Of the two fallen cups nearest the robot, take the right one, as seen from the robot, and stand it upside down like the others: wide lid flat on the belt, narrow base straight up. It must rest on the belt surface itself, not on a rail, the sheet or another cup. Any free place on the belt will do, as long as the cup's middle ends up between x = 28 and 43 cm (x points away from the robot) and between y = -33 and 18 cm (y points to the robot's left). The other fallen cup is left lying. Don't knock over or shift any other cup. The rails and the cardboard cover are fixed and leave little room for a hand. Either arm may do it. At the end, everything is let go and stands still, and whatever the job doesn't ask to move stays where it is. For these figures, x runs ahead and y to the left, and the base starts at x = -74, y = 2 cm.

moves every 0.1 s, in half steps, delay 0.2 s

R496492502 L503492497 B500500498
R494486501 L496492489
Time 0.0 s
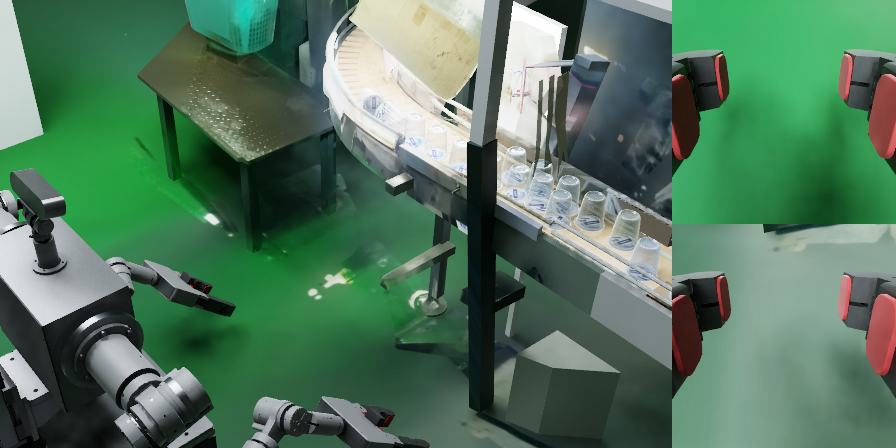C538 R549931593559567546562500421106e440874492 L414954750554570547563504422106e297875660 E500512

R489470504e527494483 L500474482500502500500
R484456507e539490481 L504456477
R477436509 L509436471498502499500
R471422510 L511420465
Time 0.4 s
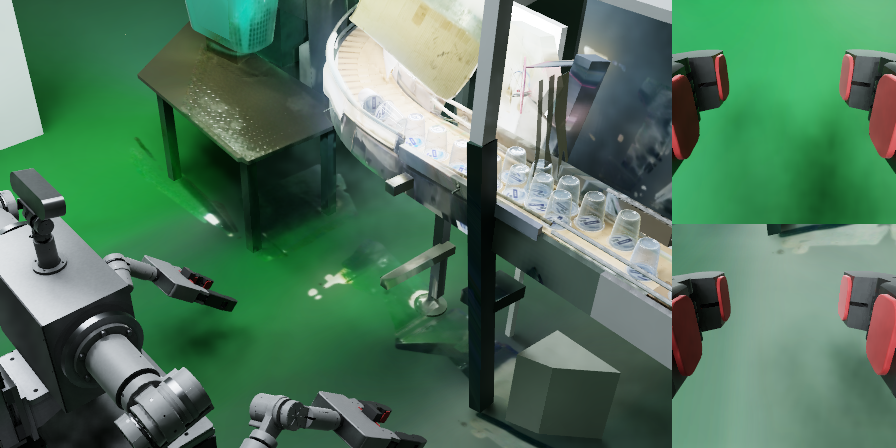C538 R547926594559567546562500421106e442873491 L415947749555569548562504422106e297875659 E500512

R467416514500502503500e539490525 L513410462501502498500
R466408519e550486534 L515408460501504498500
R465408518503506505500 L514404465501504498500
R467410514505508509500 L515402463501504498500
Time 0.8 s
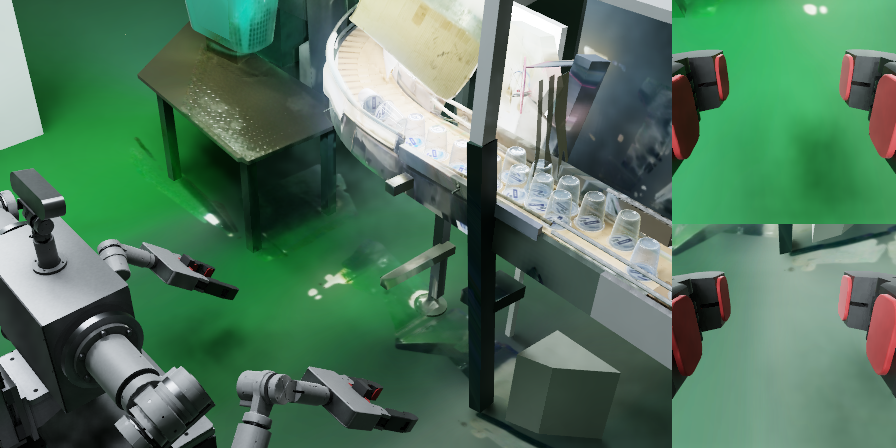C538 R541908598558567546561501421106e448871495 L419928742557567547561504421106e299875658 E500512

R466408519507510514500 L519410464502500501500
R480446512505506509500 L506446477498502499500
R481444510505508509500 L508446478500500500500
R485460503502506507500 L502458478498502499500
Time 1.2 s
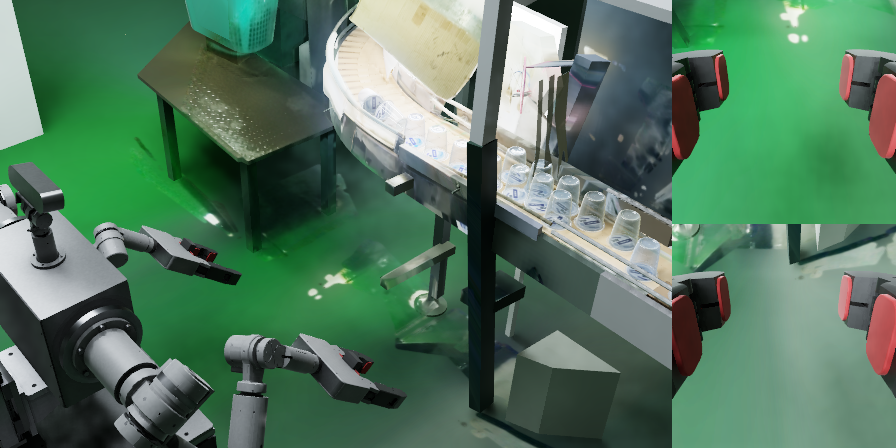C538 R534889602556569546557508418106e453864507 L424907736560565547559504420106e306871656 E500512

R481442510506508508500 L508448475500500500500
R484460507504506508500 L501458480498504499500
R481444510505508509500 L510446475502502501500e485448555
R484456507505504507500 L505458481500502500500e461444585
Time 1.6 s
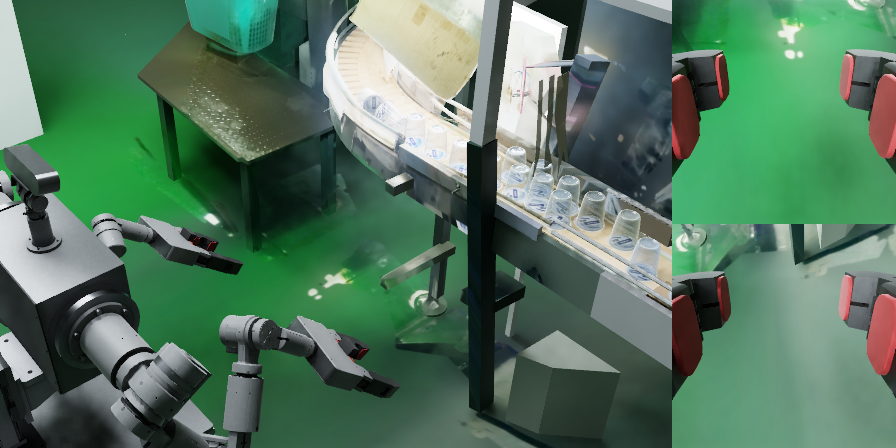C538 R530880604554570546552515416106e451854511 L426896733561563548559505420106e305861655 E500512

R494486501 L490488497496504499500
R485458506502506507500 L500460484499502502500
R486460504502506507500 L503462481499502502500
R481440513506508508500e506444515 L509446474498502499500e480408634
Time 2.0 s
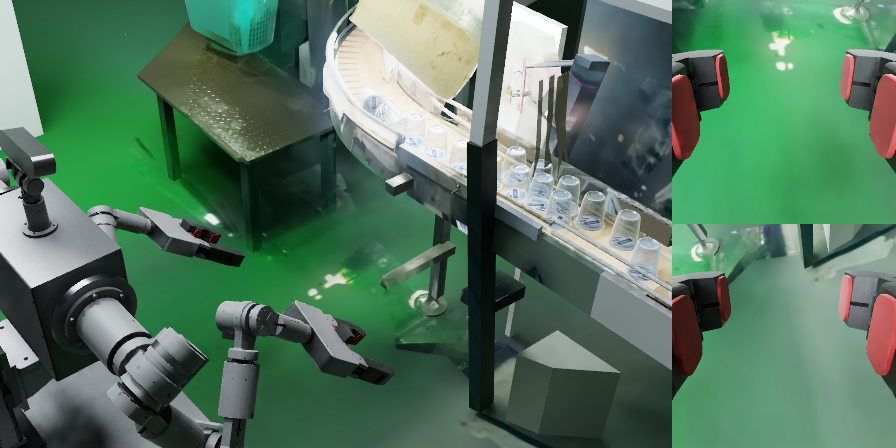C538 R527873605553572546548519414106e449845512 L427888730562563547558504419106e299850668 E500512

R483460504504506508500e509452502 L501460483498502499500e469412638
R481442510505508509500 L499442486502504501500
R469418516507510514500 L513414475504500498500
R481446510505506509500 L499446486502504501500e523376604
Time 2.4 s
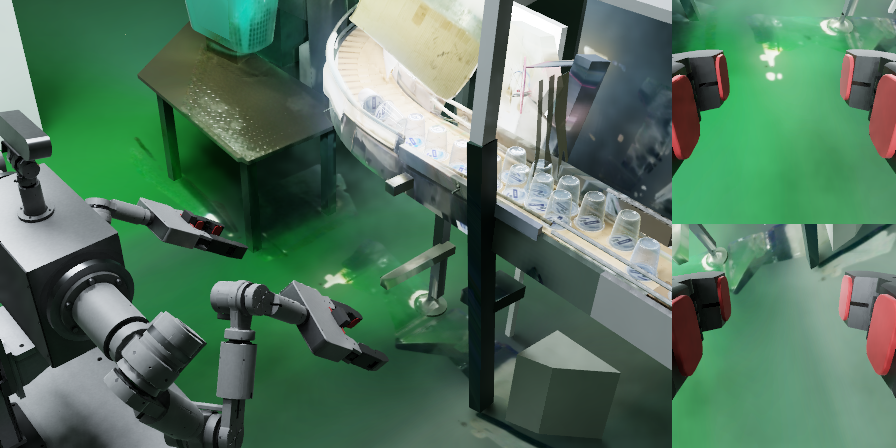C538 R524862607551573546542525413106e450834516 L430876725564562545556502417106e298835686 E500512

R480444512505508509500 L506438489504500501500e527442515
R485462503502506507500e512452495 L500458490502502501500
R480442512506506508500e520444501 L509446479503502500500
R483460504504506508500 L500458487500500500500
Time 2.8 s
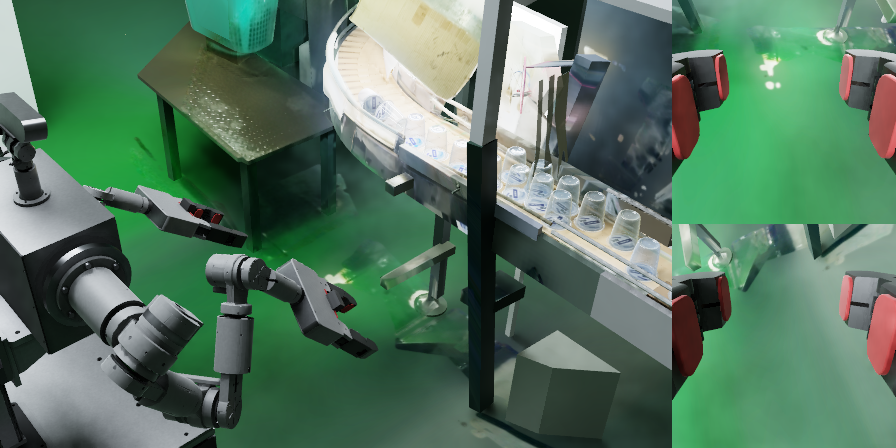C538 R519850610548575546535532412106e449823523 L433862721566560545555503416106e304814704 E500512

R482444509505508509500 L507444479500500500500
R485458506504506508500 L500460484499502502500
R481444510505508509500e512442505 L508444481500502500500
R482458506503506505500e515450489 L500458487500502500500e495466481
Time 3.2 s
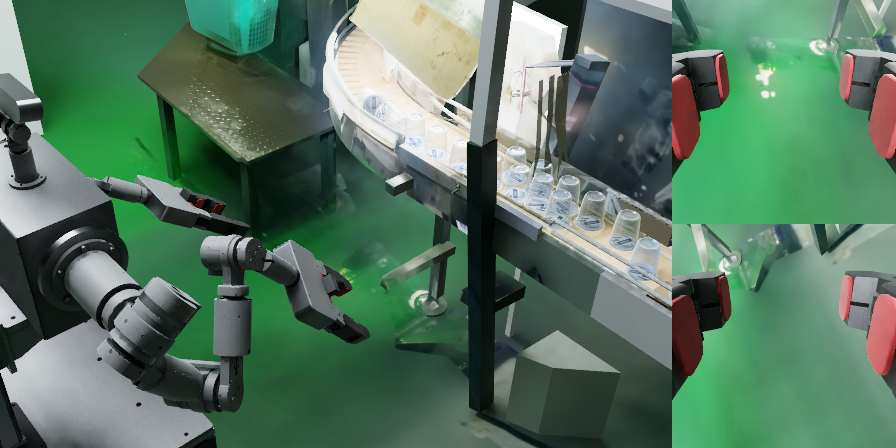C538 R515840612546576547529537412106e451813524 L435850717567559545554503416106e305807700 E500512

R480446509505506507500 L507444479501500498500
R485460506504504508500 L500460487500502500500
R481444510505508509500 L508444481500502500500
R484458507502506507500e513450497 L503458487499500502500e504468480
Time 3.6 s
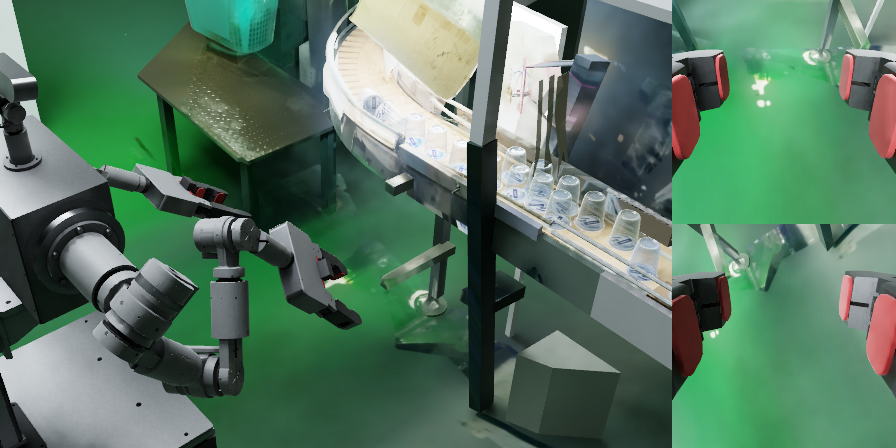C538 R511830614544576547522542412106e452802524 L437839714569557545553503415106e307800697 E500512

R480446509505506509500e520444504 L505442478500502500500
R471418513509510515500 L516416471506498499500
R481446510505508509500 L505444481498504499500
R480444512505508509500 L507444479500502500500
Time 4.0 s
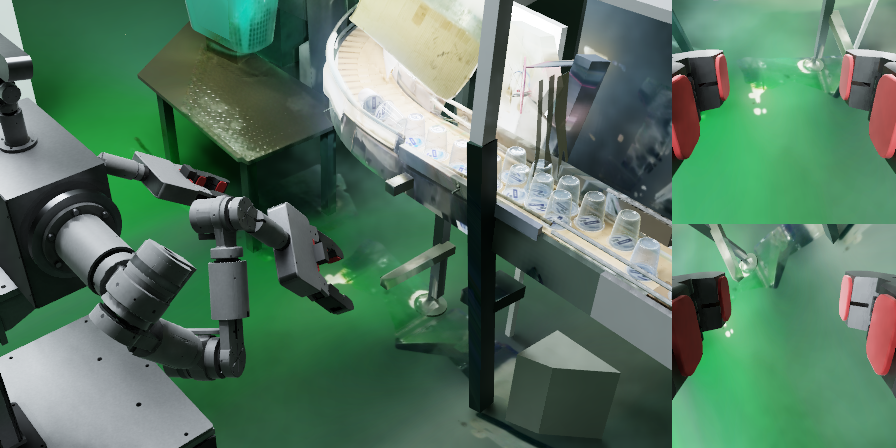C538 R507819616541578547514546412106e453791526 L439826710569556545552504415106e309792693 E500512

R485462503502506507500e516450490 L500458487499504502500
R481442510506506508500e523442498 L509442479500502500500
R485460503502506507500 L500460487499502502500
R480444509505508509500 L505442478498504499500
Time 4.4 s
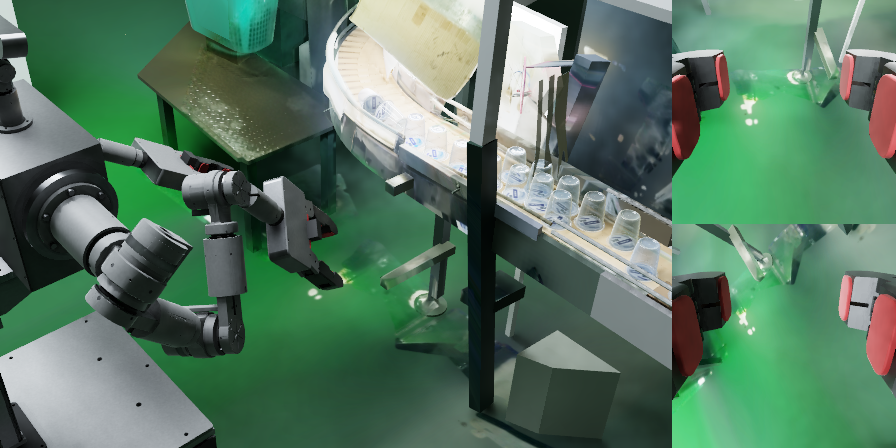C538 R503807619538578549506551414106e453779529 L442813706571555544550504414106e312785688 E500512

R469418516507510514500e510430529 L513416472503498500500
R481446510505506509500e516442500 L507444479498504499500
R481442510506508508500 L505442478497506500500
R470422511507512514500 L513416472502500501500
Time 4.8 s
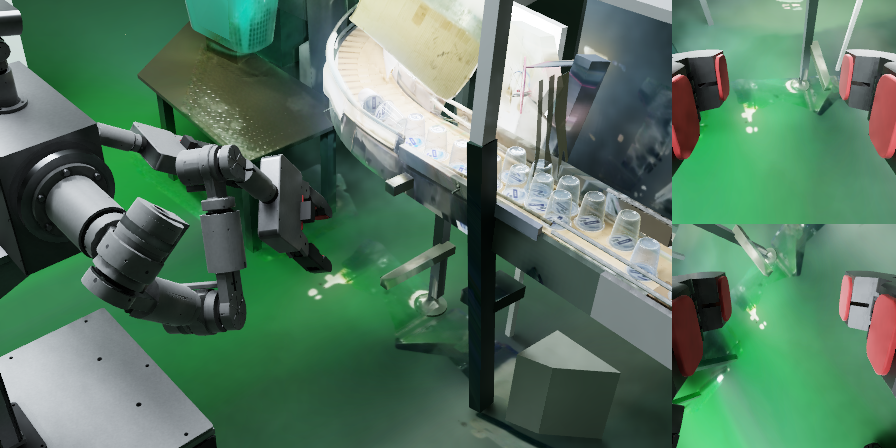C538 R498794622535578551497555417106e454767532 L445798701573552544549504413106e316778681 E500512

R480442512505506509500e512440505 L505446475497504500500
R480442512505506509500e520440498 L505442481498506499500
R469422513507512514500 L512416473503500500500
R481444510506508508500 L507442479498504499500
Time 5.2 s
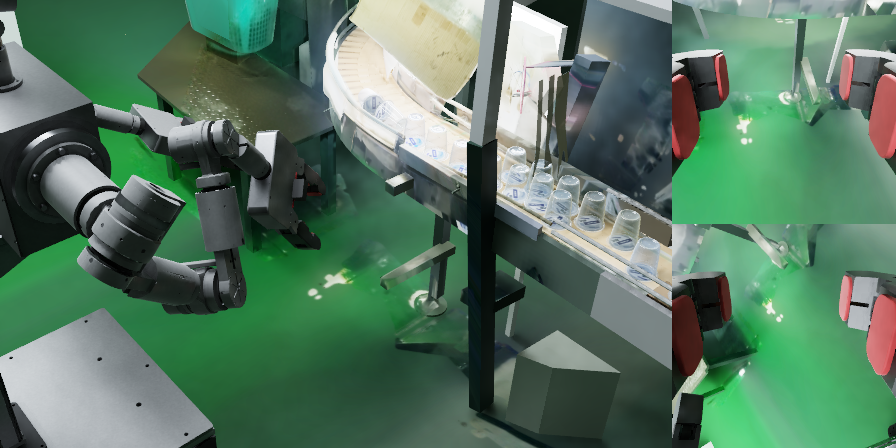C538 R494782624533579552488558420106e455756534 L448784698574551543548504412106e319769676 E500512

R480444509505506509500e512442502 L507442479497506497500
R471422513506510515500e521424522 L509418471
R468402520509512515500 L516396464498506499500
R465402520509512515500 L515396466500506497500
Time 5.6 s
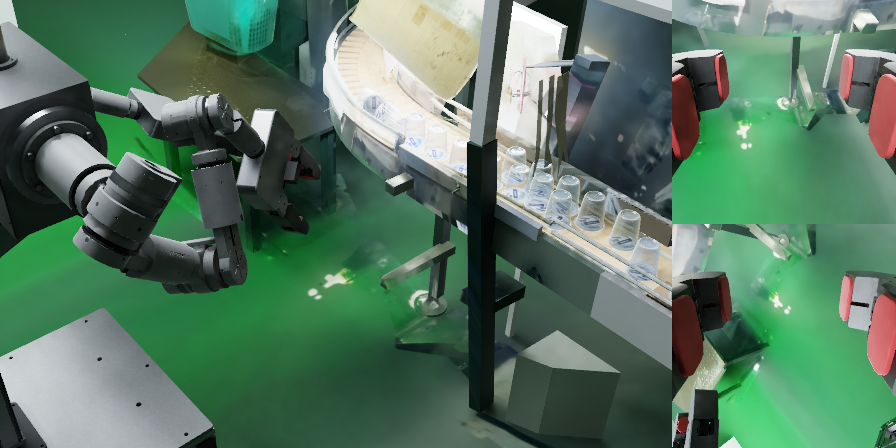C538 R488769627530579554477561424106e456743537 L450769693575550543547505412106e322760667 E500512

R466408516509512515500e508420528 L514402467500506497500e533444426
R466410516510514516500e516422518 L514406467500506497500
R474426512508512512500 L512422473
R478440511507508511500 L508440478498504499500
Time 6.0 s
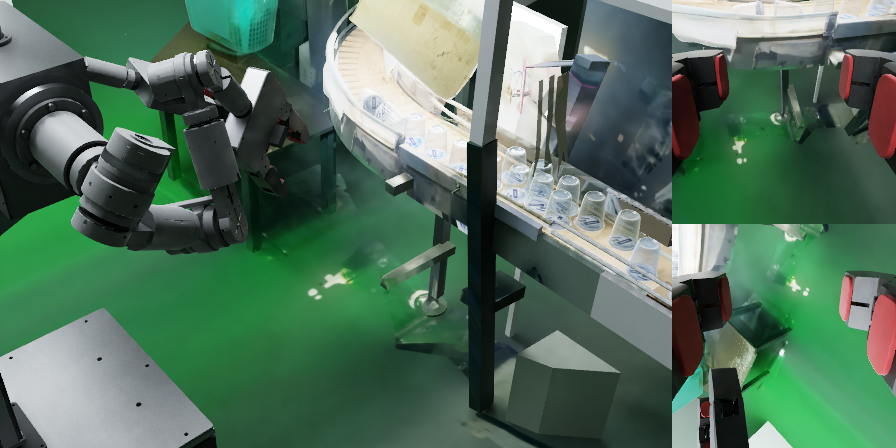C538 R481748632526578557463562431106e457727545 L455745686578547542545505411106e331749653 E500512

R486462507504504508500e517464504 L506464484e511472471
R493476502502504504500e531470497 L502480488
R498490499 L499498492
L498506496
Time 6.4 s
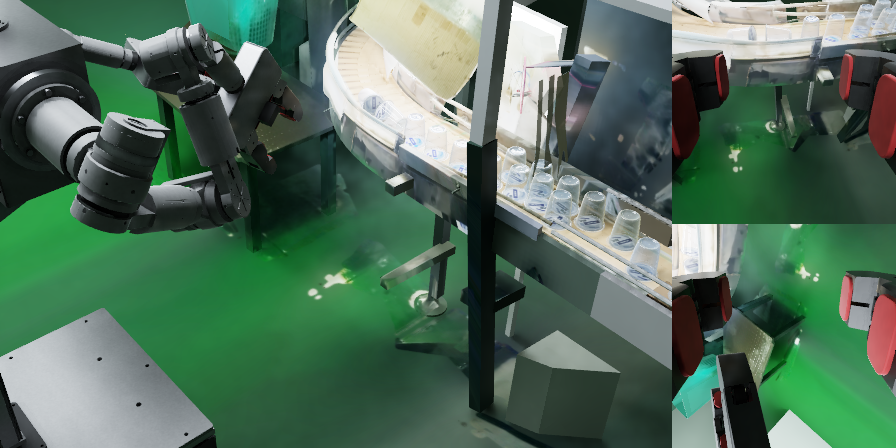C538 R477737634523577560455563437106e458717548 L457733682580545540543504410106e335742643 E500512

L497508497
L497508497
L497508497
L497508497
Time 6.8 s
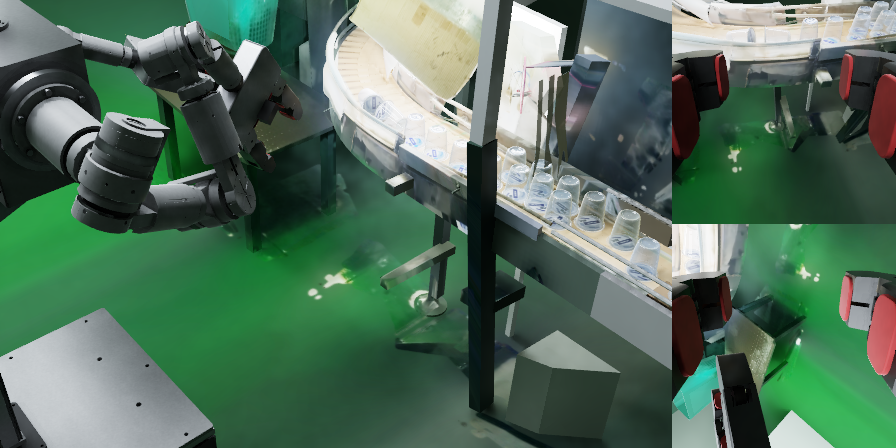C538 R476737634523577559454563437106e460716548 L457732682580545540543504410106e336741641 E500512

L498506499
L498502499
hold
E500649
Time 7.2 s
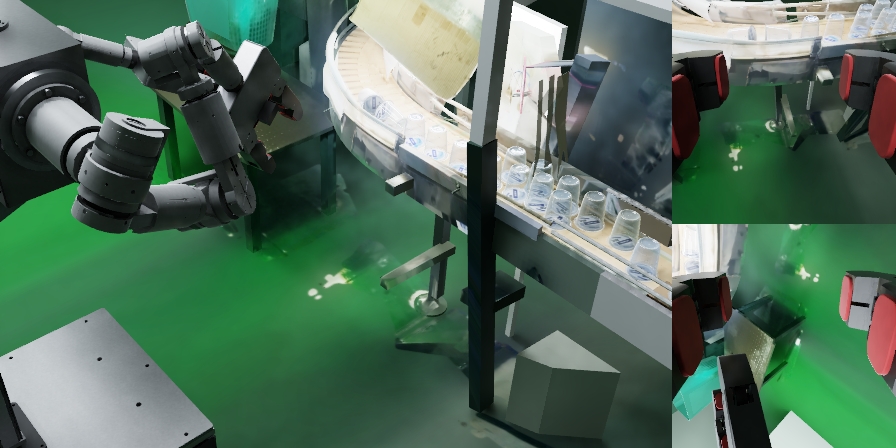C538 R476737634523577559454562437106e460716548 L457733682579546540543504410106e336741641 E500514

E500649
E500603
E500533
hold
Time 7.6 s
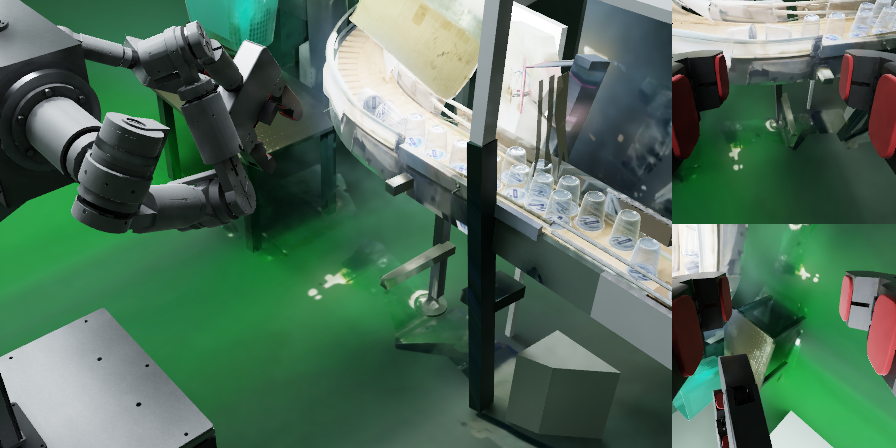C538 R476737634523577559454562437106e460716548 L457733682579546540543504410106e336741641 E500535

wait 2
B505499500
B510498500
B515498500
B518497500
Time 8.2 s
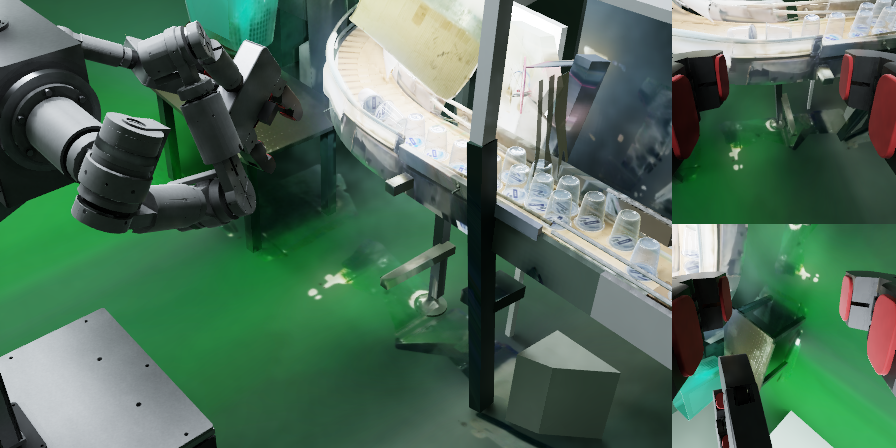C538 R477737634523577559454562437106e461716548 L457733682579546540543504410106e336741641 E500541

B519497500
B519496500
B519496500
B520496500
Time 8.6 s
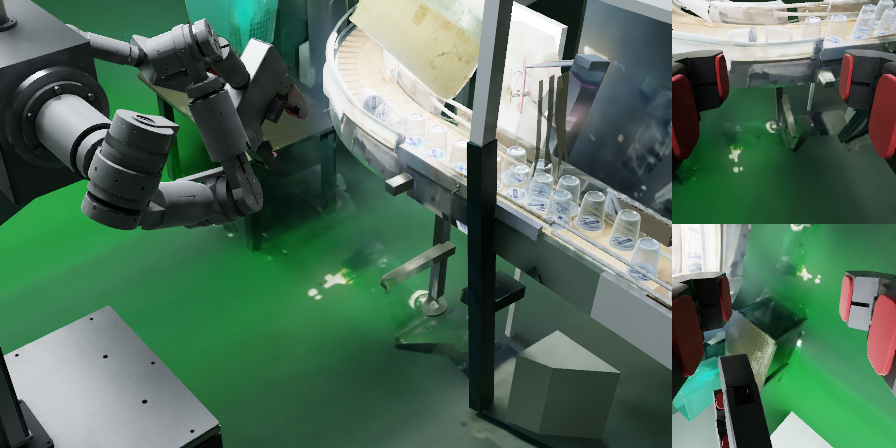C538 R480737636523577559454562437106e464716550 L460733685579546540543504410106e339741644 E500541

B520496499
B520497500
B520497500
B519497500
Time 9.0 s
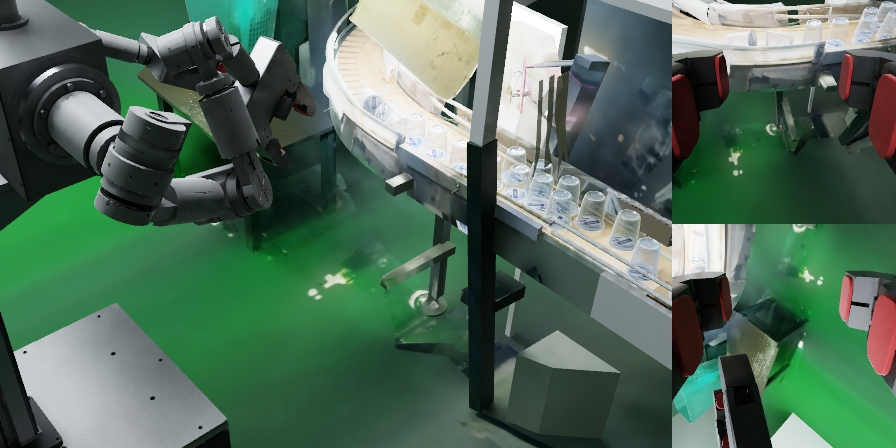C538 R484737639523577559454562437106e468716553 L464733687579546540543504410106e343741646 E500541

B519496500
B519496500
B519496500
B520496500
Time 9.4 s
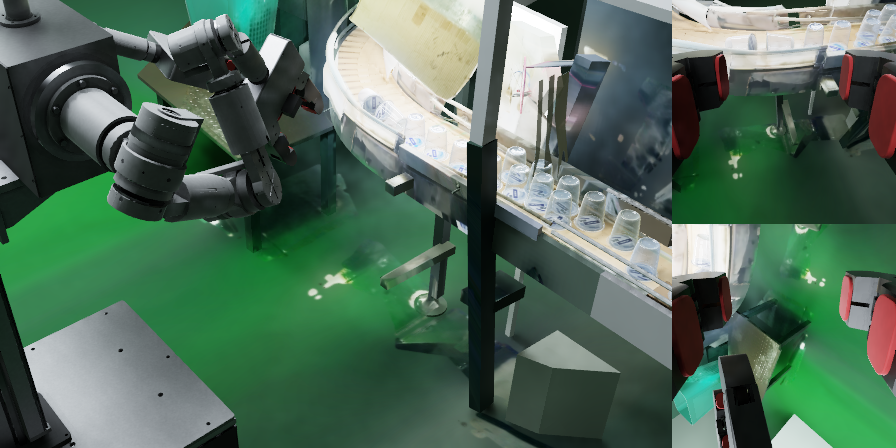C538 R488737641523577559454562437106e472716555 L468733690579546540543504410106e348741649 E500541

B520496500
B520496500
B520496500
B519496500
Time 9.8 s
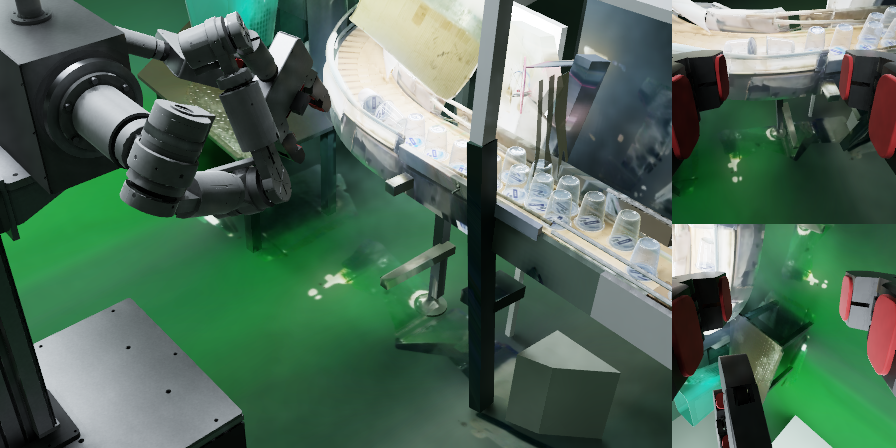C538 R492737644523577559454562437106e476716558 L473733692579546540543504410106e352741651 E500541

B519497500
B519497500
B519497500
B520496500
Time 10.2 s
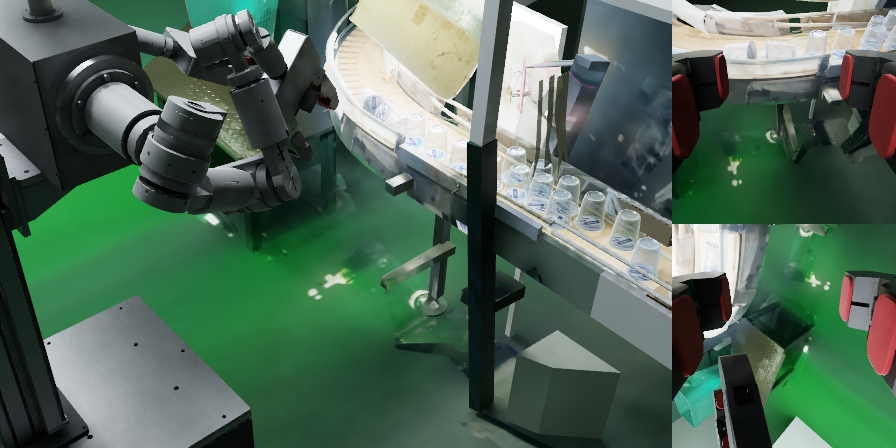C538 R497737646523577559454562437106e480716560 L477733695579546540543504410106e356741654 E500541

B520496500
B520496500
B520496500
B519496500
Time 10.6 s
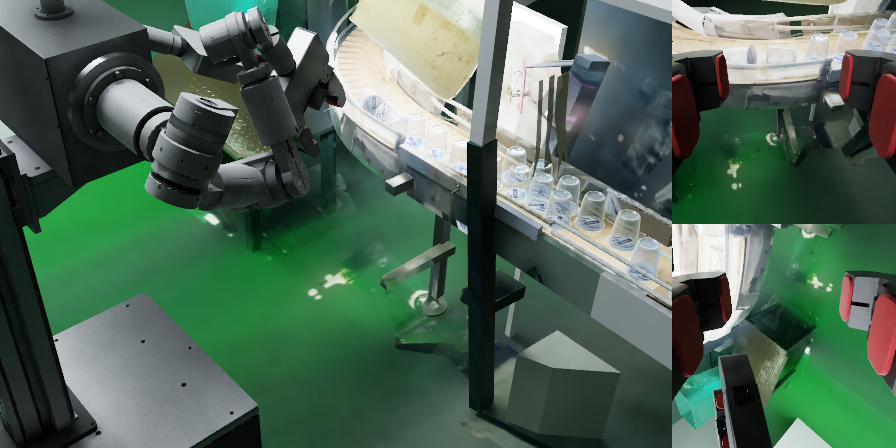C538 R501737649523577559454562437106e484716563 L481733697579546540543504410106e360741656 E500541

B519496500
B519496500
B519496500
B520497500
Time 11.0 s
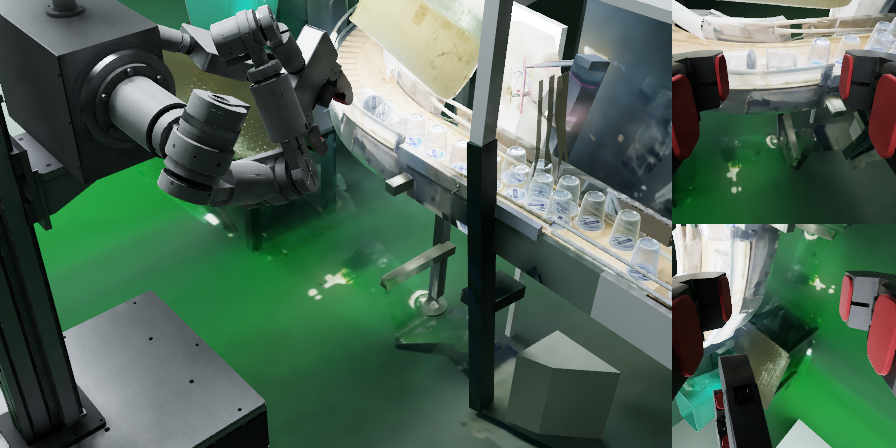C538 R505737651523577559454562437106e489716565 L485733700579546540543504410106e364741659 E500541

B520497500
B520497500
B520496500
B519496500
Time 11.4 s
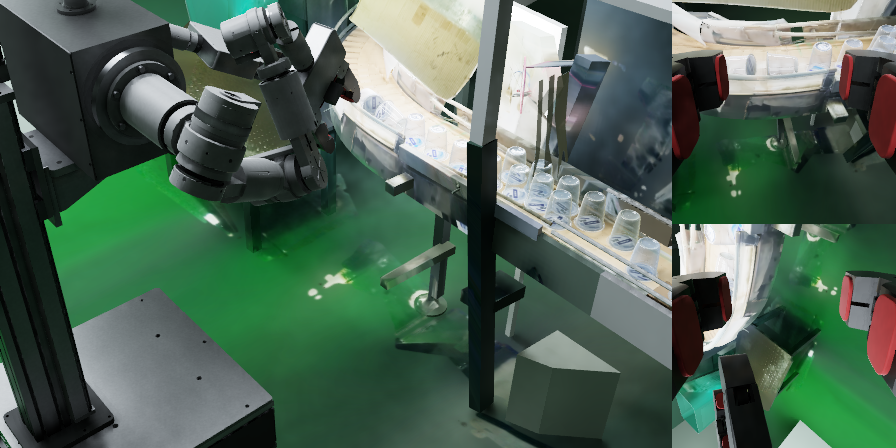C538 R509737654523577559454562437106e493716568 L489733702579546540543504410106e368741661 E500541

B519496500
B519496500
B519496500
B520496500
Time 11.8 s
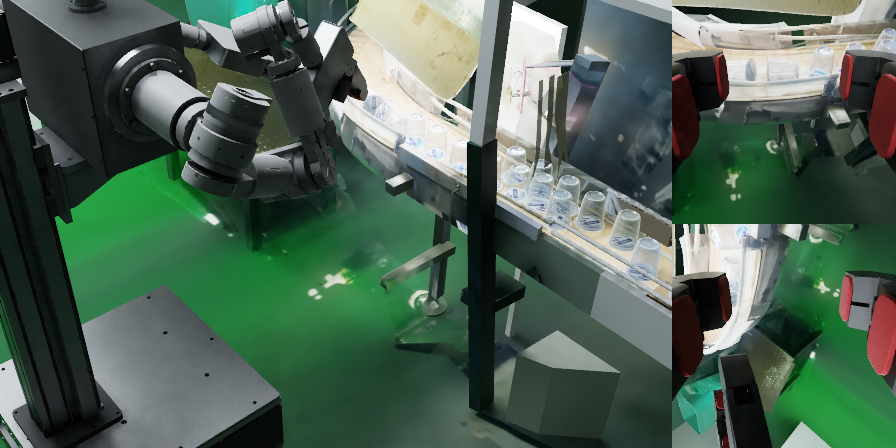C538 R513737656523577559454562437106e497716570 L493733705579546540543504410106e372741664 E500541

B520496500
B520497500
B520497500
B519497500
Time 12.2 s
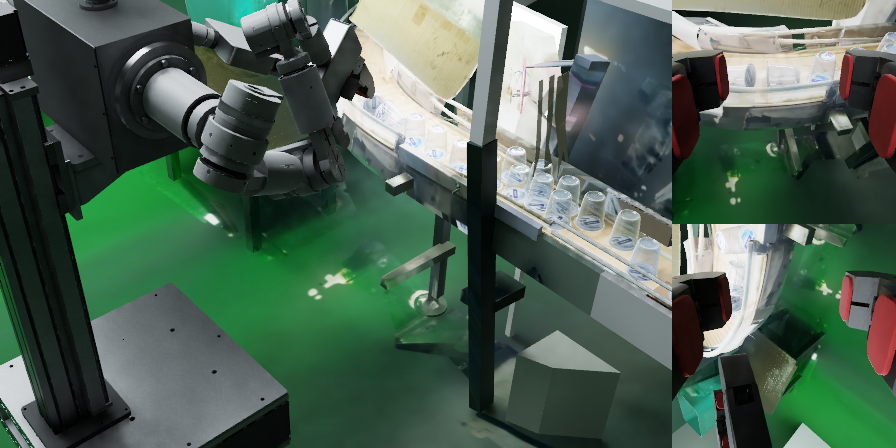C538 R517737659523577559454562437106e501716573 L497733707579546540543504410106e377741666 E500541

B519496500
B519496500
B519496500
B520496500
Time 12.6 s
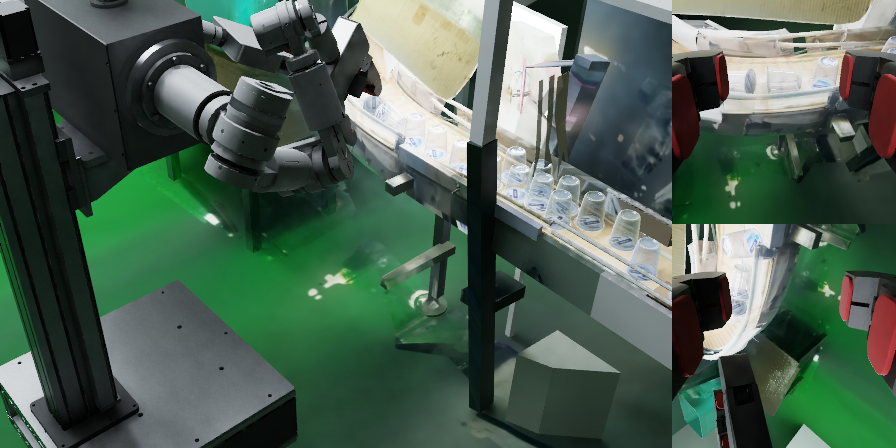C538 R521737661523577559454562437106e505716575 L501733710579546540543504410106e381741669 E500541

B520496499
B520496499
B520496500
B519496500
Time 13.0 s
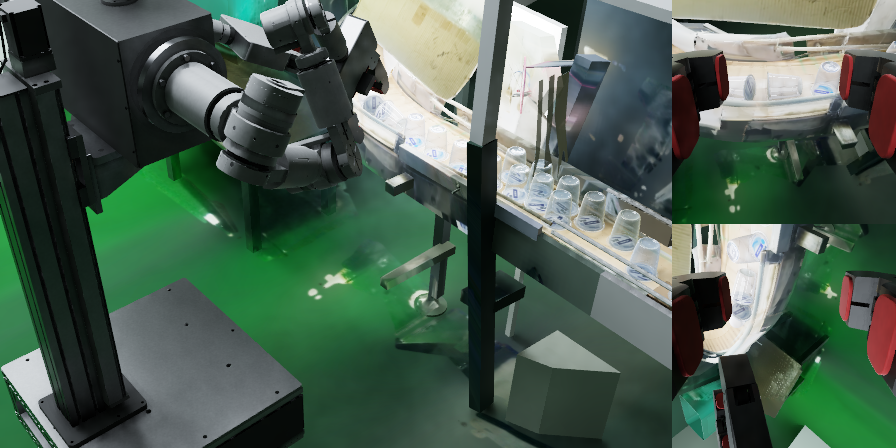C538 R526737664523577559454562437106e509716578 L506733712579546540543504410106e385741671 E500541

B519496500
B519497500
B519497500
B520497500
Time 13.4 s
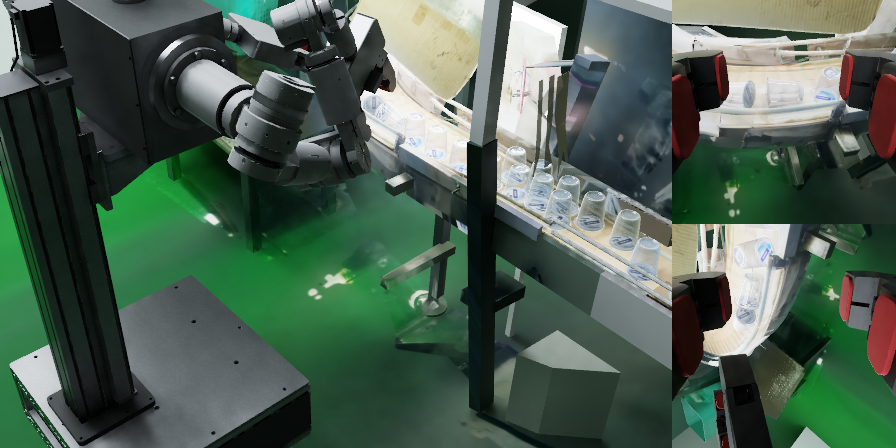C538 R530737666523577559454562437106e514716580 L510733715579546540543504410106e389741674 E500541

B520496500
B520496500
B520496500
B520496500
